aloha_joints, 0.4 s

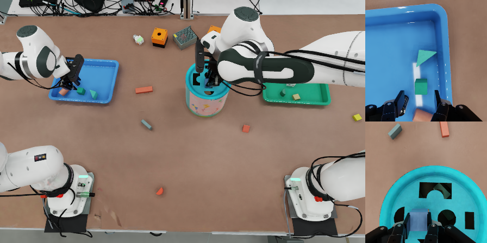R joints 21 6 25 -122 11 135 -53, 393 -84 222, -1 21 -98, 100 2 0, 29. L joints 16 2 -13 -146 0 148 102, 456 554 97, -1 0 -100, -99 17 1, 52. Camera -98 3 1024, 36 2 -93, 1 -100 -2
[0.279, 0.043, -0.235, -2.545, 0.007, 2.587, 1.782, 0.59, 0.363, 0.100, 0.433, -2.127, 0.188, 2.361, -0.916, 0.33]

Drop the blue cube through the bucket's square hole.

[0.295, 0.074, -0.216, -2.544, 0.020, 2.625, 1.794, 0.58, 0.353, 0.097, 0.439, -2.128, 0.188, 2.359, -0.919, 0.00]
